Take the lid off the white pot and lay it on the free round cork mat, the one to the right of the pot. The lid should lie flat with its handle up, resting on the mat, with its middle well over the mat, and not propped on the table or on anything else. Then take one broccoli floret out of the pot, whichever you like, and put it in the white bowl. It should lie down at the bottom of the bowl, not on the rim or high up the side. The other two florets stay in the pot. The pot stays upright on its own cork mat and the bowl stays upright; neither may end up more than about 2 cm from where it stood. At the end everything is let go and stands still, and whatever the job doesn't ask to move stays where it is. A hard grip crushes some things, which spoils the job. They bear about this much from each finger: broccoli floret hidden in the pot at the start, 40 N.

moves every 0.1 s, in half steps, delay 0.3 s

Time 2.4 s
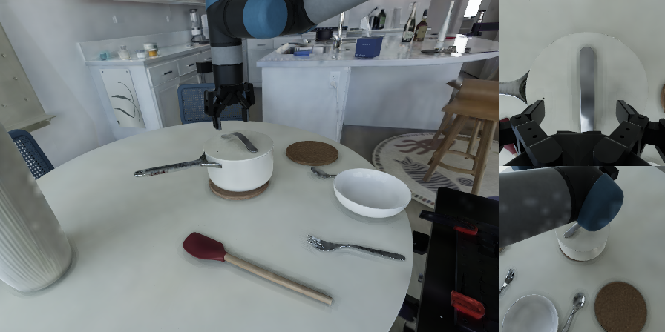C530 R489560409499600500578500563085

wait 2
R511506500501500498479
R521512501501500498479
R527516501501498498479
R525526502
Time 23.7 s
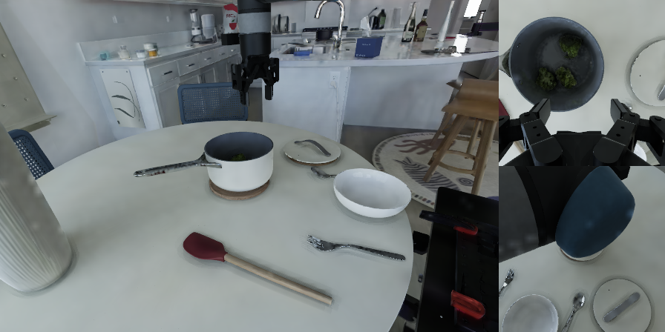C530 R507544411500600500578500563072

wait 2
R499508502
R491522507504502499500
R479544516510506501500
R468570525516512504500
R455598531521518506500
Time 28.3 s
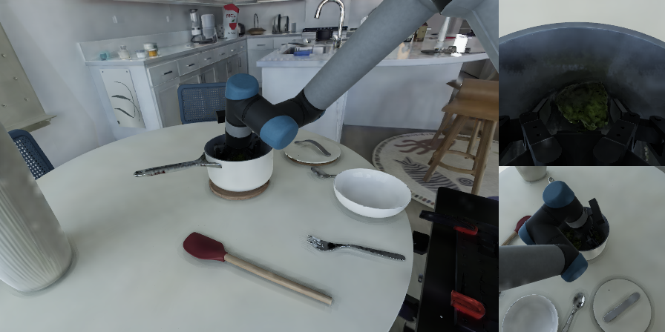C530 R488597422487591540595500532072

R498496506500500500460
R500498506499500502460
R501498504500500500460
R501500503500500500460
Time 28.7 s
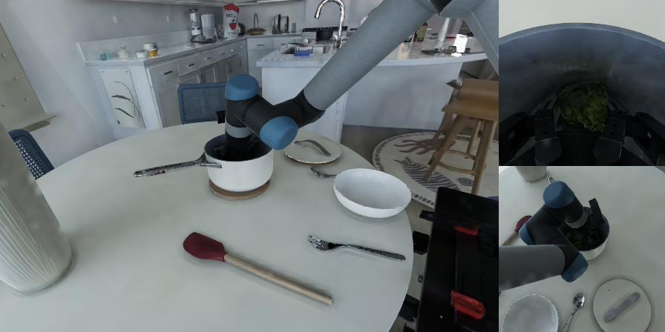C530 R488597422487591540595500532048

R499500502
hold
hold
hold
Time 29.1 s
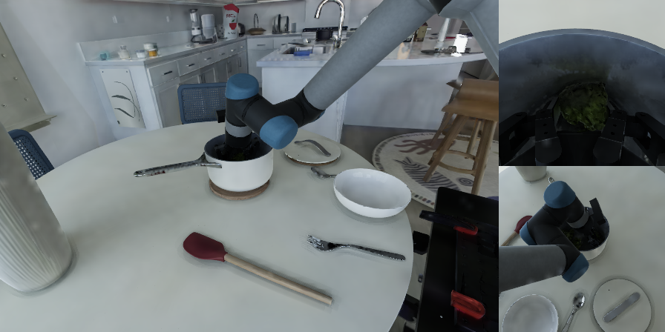C530 R488596423487591540595500532048

R503480491
R507462481
R508422471
R510388459
R521360454
R533340450
R550342450
R565350449
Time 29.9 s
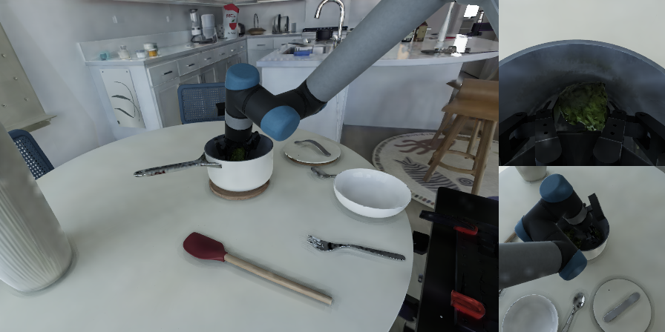C530 R489589421487591540595499532048

R570374453
R571396455
R558424463
R546444472
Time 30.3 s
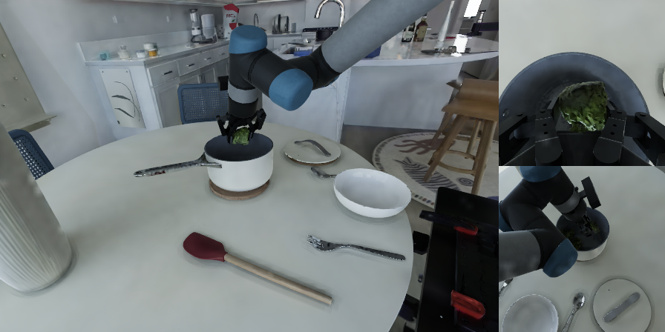C530 R494570416487591540595499532048

R531466479
R520480486
R512490491
R506494494
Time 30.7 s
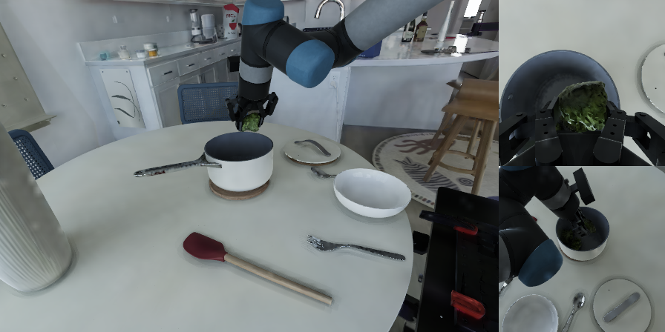C530 R501560412487591540595499532048

R504498495
R502498494
R501500496
hold
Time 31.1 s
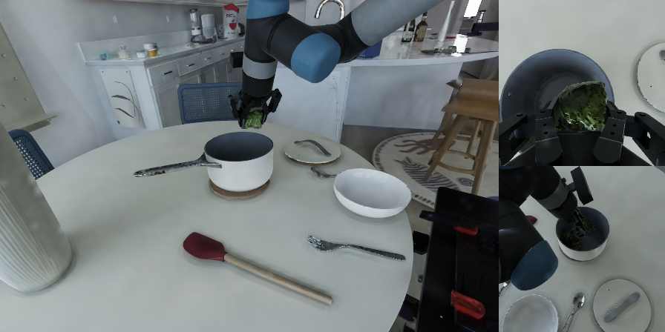C530 R502558411487591540595499532047

hold
hold
hold
R506502500
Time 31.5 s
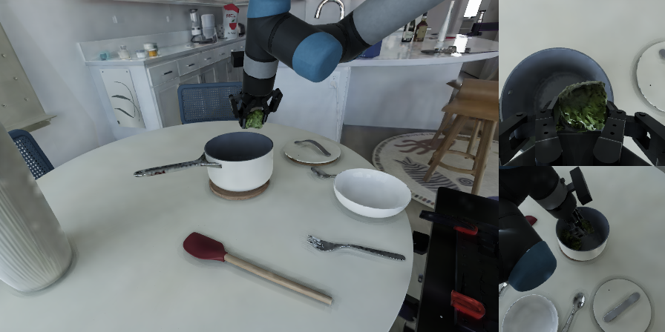C530 R503558410487591540595500532047

R530510498
R566522494500504500490
R609534486500506500490
R651548476499510502490
R687560459499512502490
R713570440499514502490
R727576418502516501490
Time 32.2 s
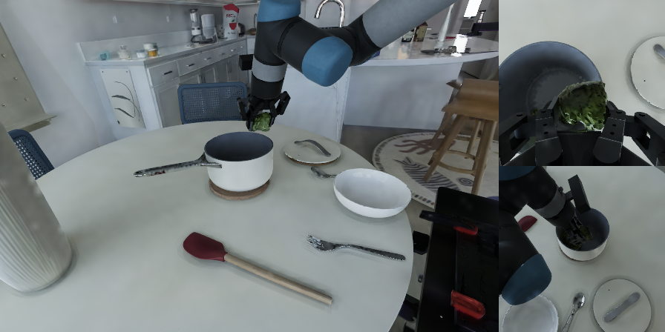C530 R510560409487591540595500531047

R733582397502516501490
R677562415502512501490
R669562403502512501490
R657562393500512500490
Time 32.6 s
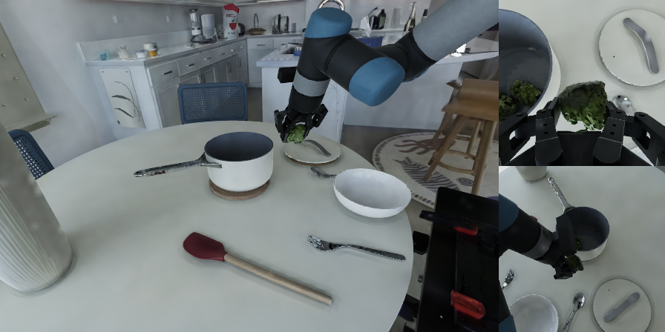C530 R534568403489591540597500526047

R653562383500512500490
R643560381500512500490
R618552391502510501490
R587540417502508501490
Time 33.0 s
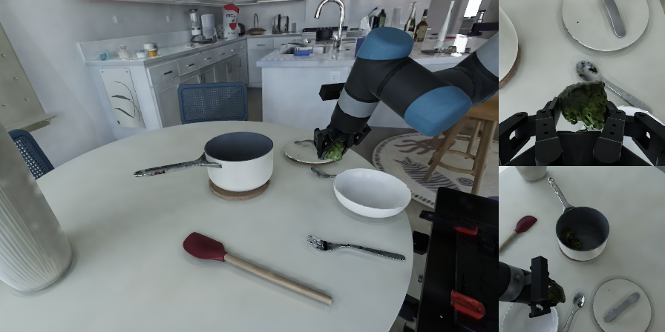C530 R556576391491591541598500521047

R556526444
R530514468
R516506485
R506502494
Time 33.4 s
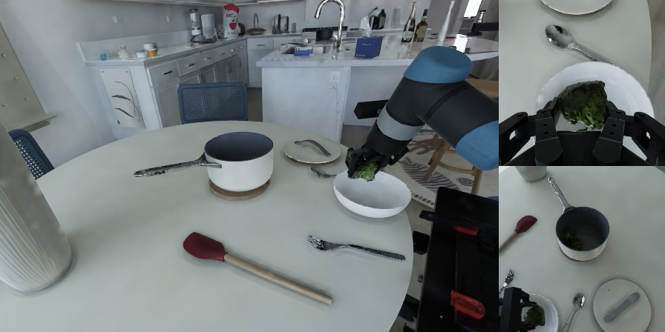C530 R571583378493591541599500516047

hold
hold
hold
hold
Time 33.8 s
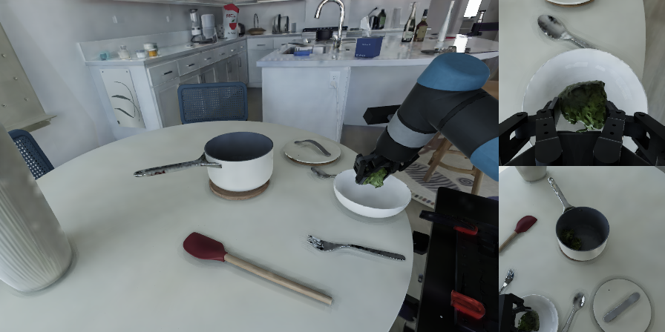C530 R574584375493591542599500515047

hold
R500512500
R500524500
R500536500
R500544500
R500548500
R501550498
